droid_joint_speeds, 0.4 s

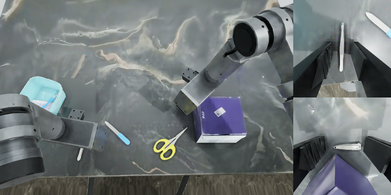R joints 164 -88 -86 -50 9 96 -21, 532 -158 22, 17 6 -98, 68 -73 7, 69. L joints 24 94 -48 -74 -33 100 -60, 423 114 19, 14 -3 -99, -18 -98 1, 33. Camera 280 -37 554, 43 0 -90, -1 -100 0

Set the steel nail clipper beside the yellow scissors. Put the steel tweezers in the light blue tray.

[-0.01, 0.00, 0.00, 0.00, 0.00, -0.02, 0.00, 0.60, 0.00, 0.00, 0.00, 0.03, 0.00, -0.02, 0.01, 1.00]
